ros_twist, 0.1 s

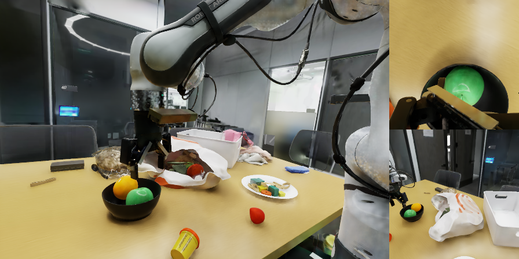R 459 203 149, -3 -3 -100, -10 99 -3, 88. Camera 94 477 339, 62 -77 -13, -77 -63 8

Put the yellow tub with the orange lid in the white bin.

twist: {linear: {x: -0.134, y: 0.007, z: -0.036}, angular: {x: 0.01, y: -0.01, z: 0.14}}
gripper: {position: 0.088}
